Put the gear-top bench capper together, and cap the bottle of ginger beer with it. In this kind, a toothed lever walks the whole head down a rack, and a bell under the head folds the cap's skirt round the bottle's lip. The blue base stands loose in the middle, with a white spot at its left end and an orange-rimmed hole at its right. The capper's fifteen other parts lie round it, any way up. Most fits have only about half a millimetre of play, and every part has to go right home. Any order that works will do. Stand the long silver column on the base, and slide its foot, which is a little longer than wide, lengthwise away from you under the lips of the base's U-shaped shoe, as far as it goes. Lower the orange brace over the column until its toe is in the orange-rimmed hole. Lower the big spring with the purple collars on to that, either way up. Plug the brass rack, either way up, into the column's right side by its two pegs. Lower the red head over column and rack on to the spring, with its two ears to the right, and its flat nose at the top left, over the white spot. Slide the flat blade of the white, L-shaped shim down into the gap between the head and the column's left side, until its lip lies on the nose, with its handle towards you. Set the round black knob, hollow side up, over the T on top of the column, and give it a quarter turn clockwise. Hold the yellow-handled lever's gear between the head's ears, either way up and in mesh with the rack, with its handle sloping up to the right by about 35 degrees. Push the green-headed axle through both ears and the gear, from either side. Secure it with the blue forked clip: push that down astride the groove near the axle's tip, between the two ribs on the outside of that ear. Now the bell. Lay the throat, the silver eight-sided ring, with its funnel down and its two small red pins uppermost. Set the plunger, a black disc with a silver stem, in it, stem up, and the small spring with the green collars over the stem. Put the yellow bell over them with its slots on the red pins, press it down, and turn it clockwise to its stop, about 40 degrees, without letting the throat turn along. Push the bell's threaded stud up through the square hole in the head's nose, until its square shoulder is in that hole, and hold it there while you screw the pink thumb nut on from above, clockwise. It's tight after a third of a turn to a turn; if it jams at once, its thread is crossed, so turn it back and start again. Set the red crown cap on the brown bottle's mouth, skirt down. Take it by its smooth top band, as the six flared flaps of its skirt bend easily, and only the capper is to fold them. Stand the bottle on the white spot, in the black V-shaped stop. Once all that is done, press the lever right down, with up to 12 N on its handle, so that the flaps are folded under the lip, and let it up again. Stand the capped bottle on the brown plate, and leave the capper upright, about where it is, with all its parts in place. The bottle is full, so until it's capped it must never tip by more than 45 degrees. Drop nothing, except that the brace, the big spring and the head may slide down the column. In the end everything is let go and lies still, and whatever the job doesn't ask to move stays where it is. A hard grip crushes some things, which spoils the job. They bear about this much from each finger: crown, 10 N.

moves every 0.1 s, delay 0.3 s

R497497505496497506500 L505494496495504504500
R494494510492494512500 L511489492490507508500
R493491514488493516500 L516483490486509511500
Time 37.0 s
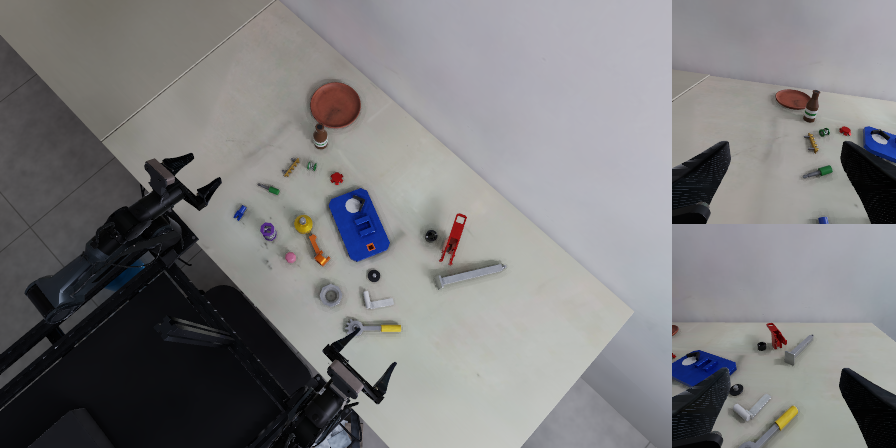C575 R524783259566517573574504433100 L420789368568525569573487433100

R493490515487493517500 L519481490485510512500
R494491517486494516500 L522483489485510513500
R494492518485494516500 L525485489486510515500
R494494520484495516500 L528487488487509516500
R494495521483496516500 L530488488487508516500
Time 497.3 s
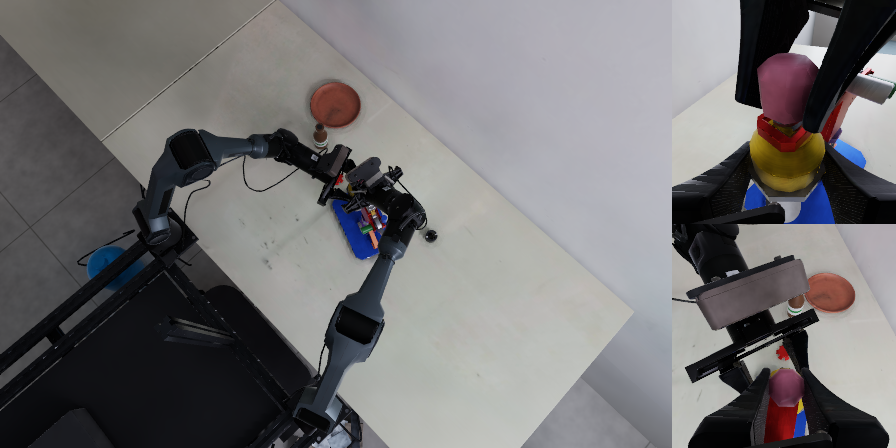C575 R513785359456569557580501560027 L517801356584538461458500409056

R499503500
R499502500
hold
hold
R499500501500505500500
R498500501500510500500
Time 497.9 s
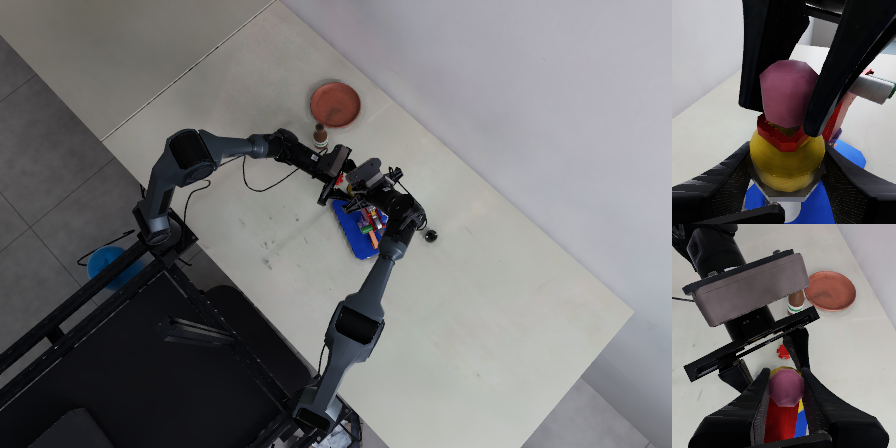C575 R514786359456569557580502559027 L517801356584538461458500409056

R500500501500514500500
R501501501500515500500
R501501501500517499500
R501501501499519499500
R501500500499521499500
R501500500499522499500
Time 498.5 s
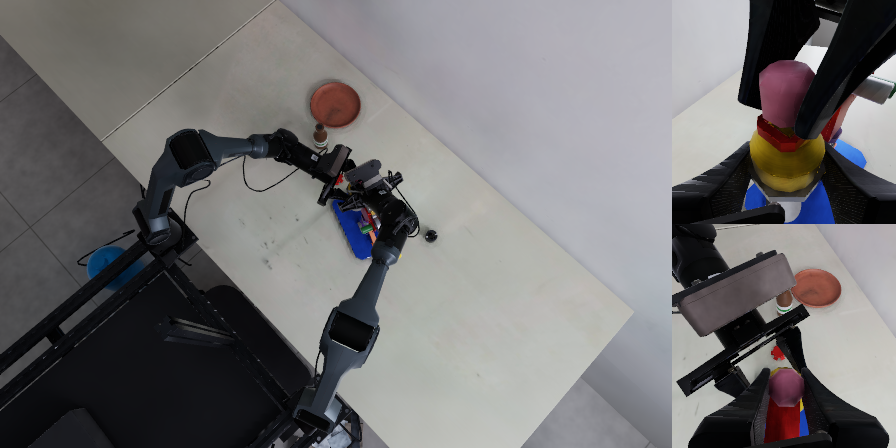C575 R514786359465569564589502546027 L517801356584538461458500409056

R502500500500522499500
R502500500500521500500
R502500500500521500500
R502500500500521500500
R501500500500521499500
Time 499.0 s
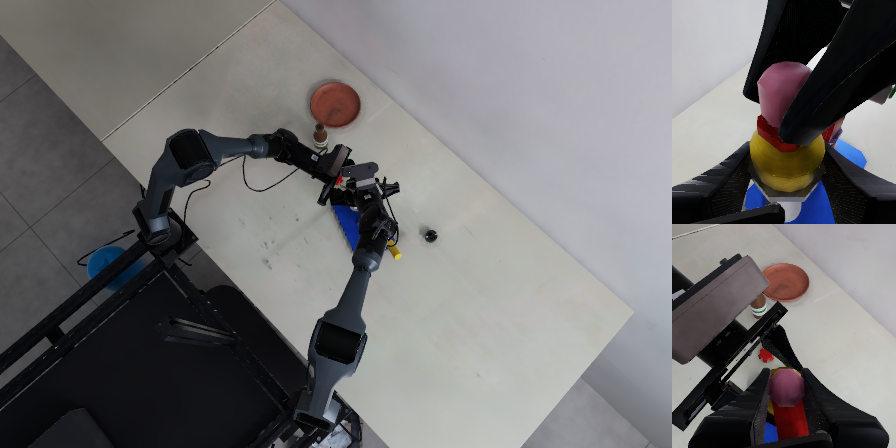C575 R515787359486570570598502517027 L517801356584538461458500409056

R501500500501521499500
R501500500501515499500
R500500500500508499500
hold
hold
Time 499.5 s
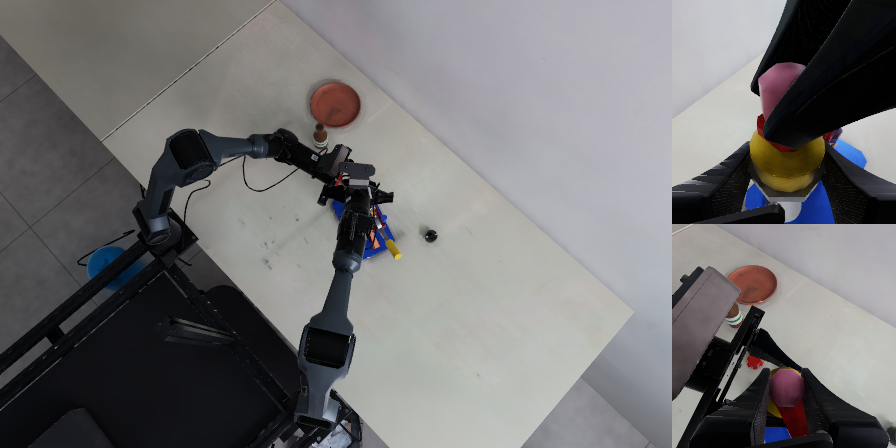C575 R516787360508570571599502487027 L517801356584538461458500409056

hold
hold
R500499500500499499514
R500500500500499500508
hold
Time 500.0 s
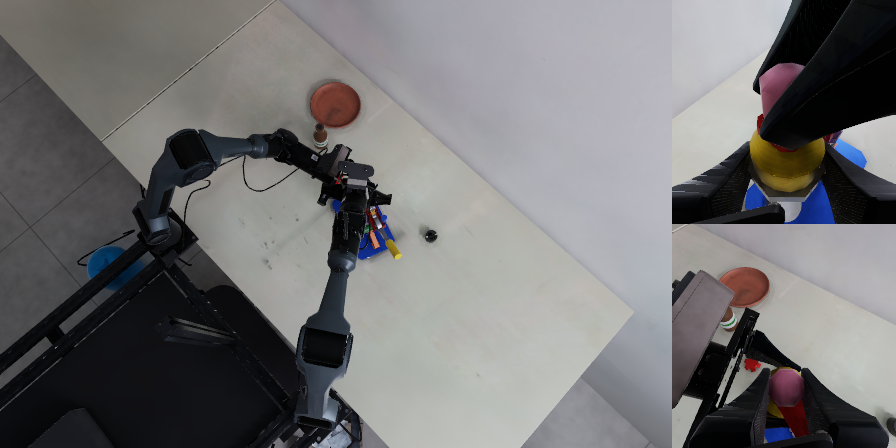C575 R516787360512570571598501482027 L517801356584538461458500409056

hold
hold
hold
hold
R500500500500493500500
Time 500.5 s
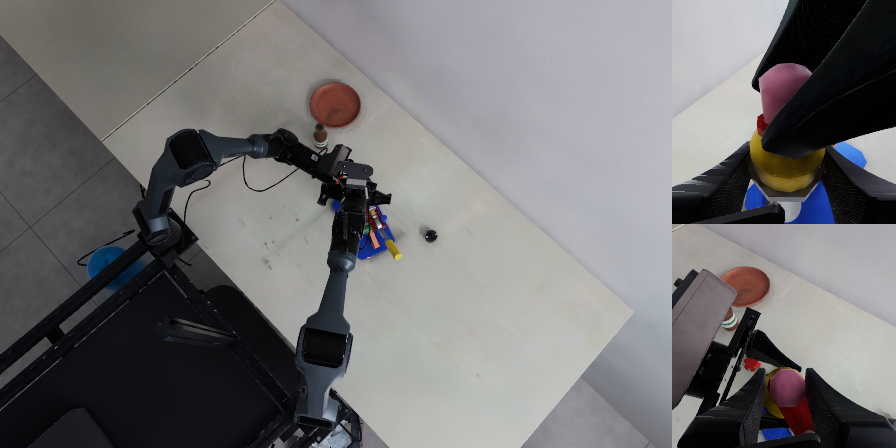C575 R515787360512570571599501483035 L517801356584538461458500409056

R501500500500486500500
R502499499500481500500
R501498500500479500500
R501495501501478499500
R500494501501478499500
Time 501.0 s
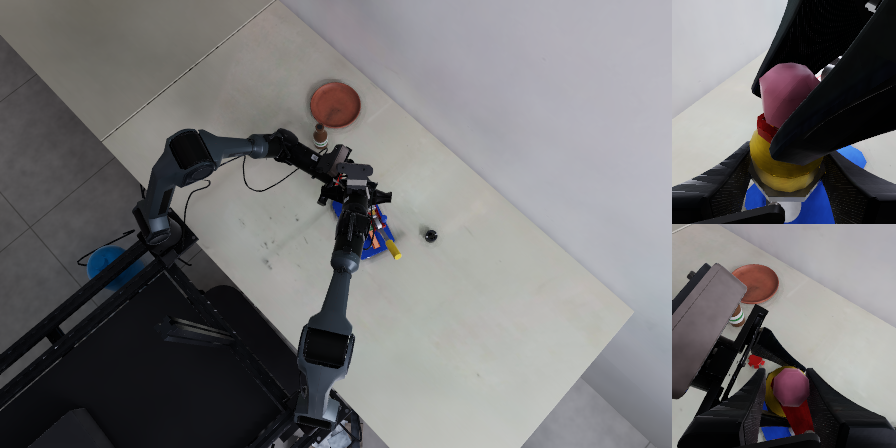C575 R514787359504570571600501493035 L517801356584538461458500409056

R500493501502478499500
R500493501502478499500
R500493501501478499500
R500493500501478499500
R499494499501478500500
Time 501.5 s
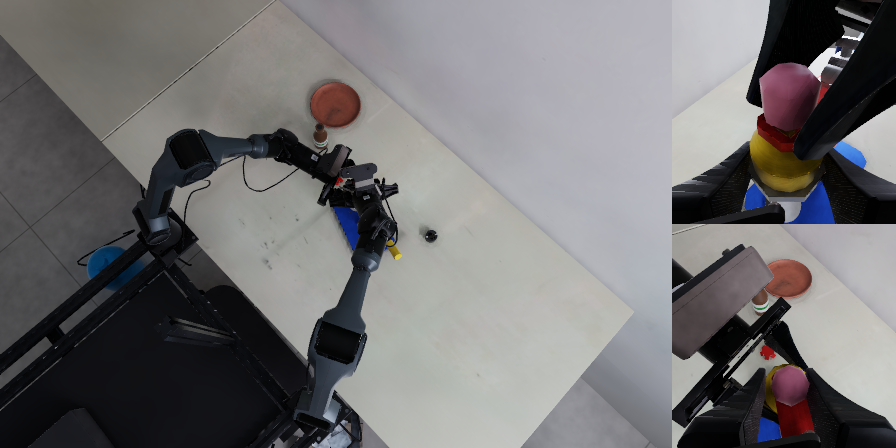C575 R514788359482571568597502524035 L517801356584538461458500409056

R499494498501478500500
R500495499501485500500
R501495499501492500500
R502495500501498500488
R502495501501500500488
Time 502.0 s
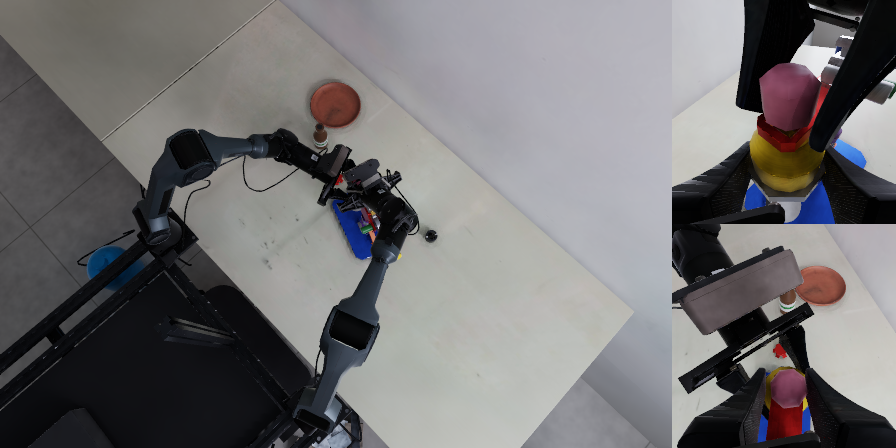C575 R513787359462570560585502552035 L517801356584538461458500409056

R501495501501500500494
R500495501
R500496501
R501497501
R500497501500508501506
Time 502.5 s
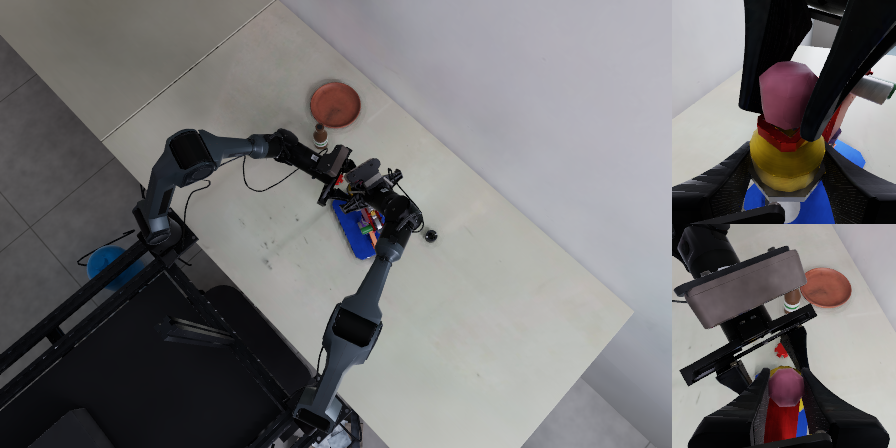C575 R514787358459570558583501556027 L517801356584538461458500409056

R500498502500515501500
R501499502500521501500
R503499502501523499500
R503499501501523499500
R503499501501523499500
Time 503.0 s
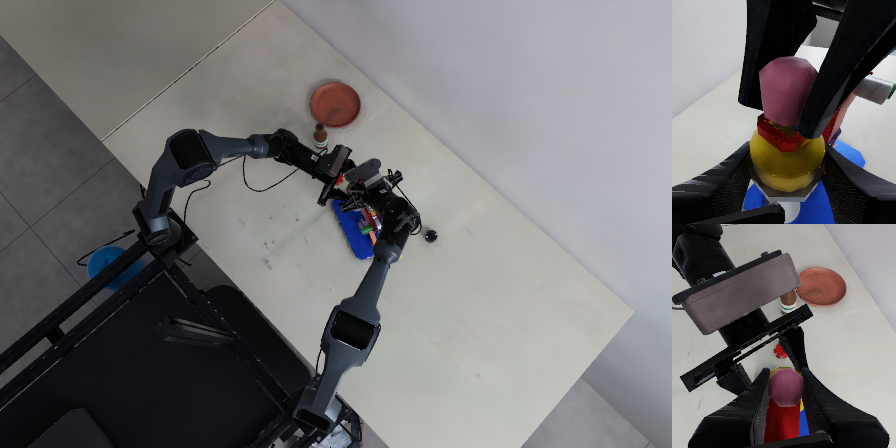C575 R514786359464570561587503549027 L517801356584538461458500409056

R503498501501523499500
R503498500501523499500
R503498500501523499500
R503498500502523499500
R502498500502523499500
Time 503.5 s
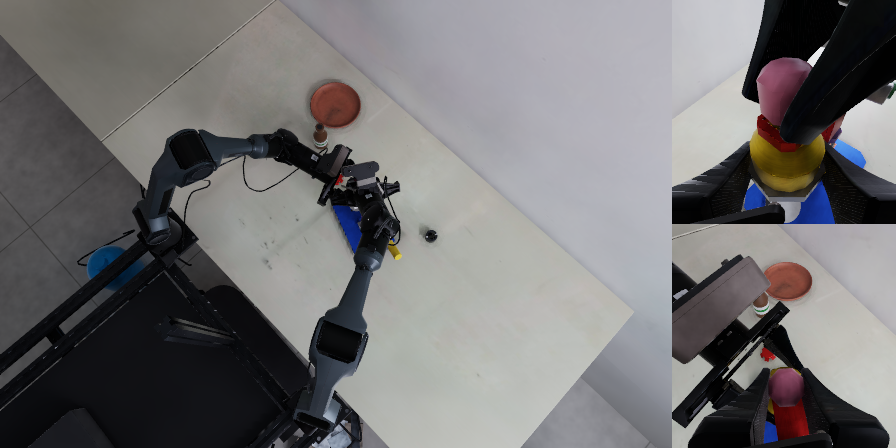C575 R515786359485570569598503519027 L517801356584538461458500409056

R502497500502523499500
R502497500502515498500
R501496500502508498500
R500496500502502498500
R500496500
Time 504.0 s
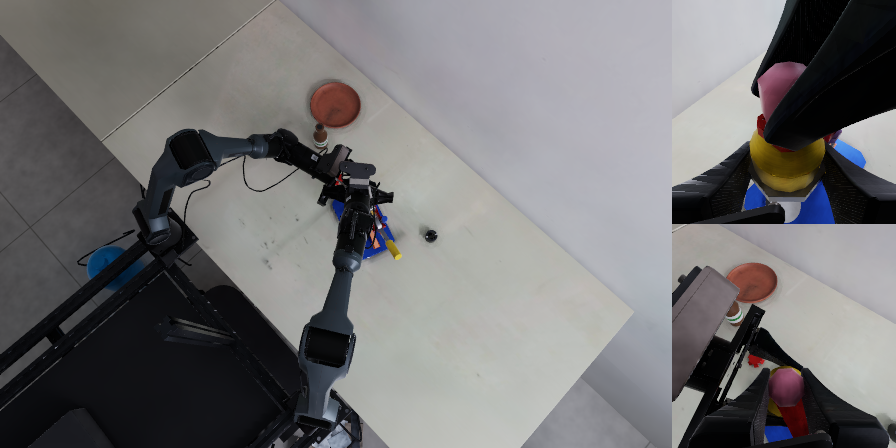C575 R515787359508571570599503487027 L517801356584538461458500409056

R500496500
R500496500502499498500
R501496500
R501497500
R500498500
